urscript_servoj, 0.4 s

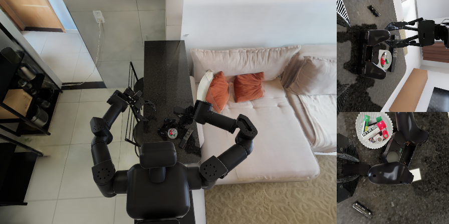R joints -84 -58 87 -119 -49 59 37, 423 -154 19, 7 37 -93, 98 -21 -1, 27. L joints -74 24 -79 -46 45 -10 -97, 463 30 83, -52 -72 -46, -83 54 10, 95. Camera -116 -37 1217, 48 -3 -88, -6 -100 0
servoj([-1.4688, -1.0180, 1.5164, -2.0701, -0.8575, 1.0335, 0.6426]) # right
rq_move(182) # right
servoj([-1.2855, 0.4197, -1.3765, -0.8059, 0.7854, -0.1791, -1.6858]) # left
rq_move(0) # left

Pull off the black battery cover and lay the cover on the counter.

servoj([-1.4875, -1.0590, 1.5195, -2.0924, -0.8422, 1.0202, 0.6744]) # right
rq_move(255) # right
servoj([-1.2855, 0.4198, -1.3803, -0.8050, 0.7828, -0.1783, -1.6875]) # left
